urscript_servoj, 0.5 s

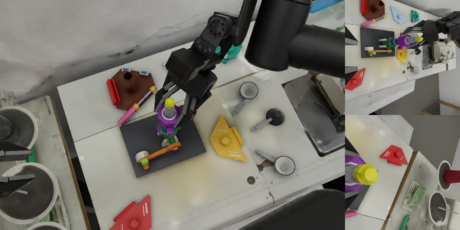R joints -52 -47 61 -111 -20 23 72, 360 -38 186, -30 64 -71, 89 45 3, 46. L joints 43 87 54 -130 51 28 -70, 318 223 334, -6 -71 -70, -100 9 0, 32. Camera 148 47 799, 32 -14 -94, -39 -92 0
servoj([-0.9135, -0.8152, 1.0569, -1.9334, -0.3516, 0.3944, 1.2565]) # right
rq_move(145) # right
servoj([0.7425, 1.5246, 0.9393, -2.2683, 0.8826, 0.4807, -1.2272]) # left
rq_move(178) # left

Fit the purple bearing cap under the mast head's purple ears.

servoj([-0.9029, -0.8096, 1.0649, -1.9130, -0.3405, 0.3708, 1.2519]) # right
rq_move(254) # right
rq_move(175) # left
